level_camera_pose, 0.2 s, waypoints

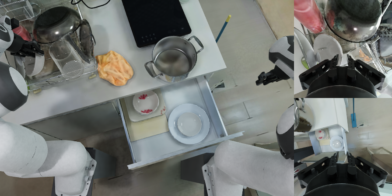R 500 972 370, -25 97 -4, 96 25 13, 30. L -485 959 497, 36 93 9, 92 -37 16, 30. Camera 1126, 0 96 29, 100 0 0
R625743343475597496596525513030 L379740374536593509592463516030

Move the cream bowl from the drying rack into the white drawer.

R625743342474597496596526513030 L378741375535593510592463515022
